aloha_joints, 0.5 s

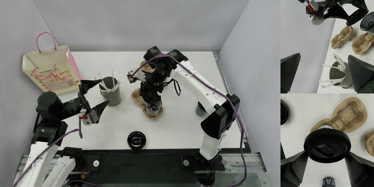R joints 39 107 111 -78 -18 -47, 283 -50 203, 2 40 -92, 100 -4 0, 73. L joints -7 36 37 -5 58 59, 225 155 305, 45 -89 -3, -52 -23 -82, 94. Camera -112 10 854, 52 -1 -86, 0 -100 1
[-0.121, 0.633, 0.645, -0.080, 1.007, 1.022, 0.99, 0.672, 1.874, 1.933, -1.361, -0.313, -0.827, 0.77]

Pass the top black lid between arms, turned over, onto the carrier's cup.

[-0.119, 0.633, 0.643, -0.083, 0.999, 1.019, 1.00, 0.792, 2.118, 2.129, -1.613, 0.007, -0.713, 0.75]
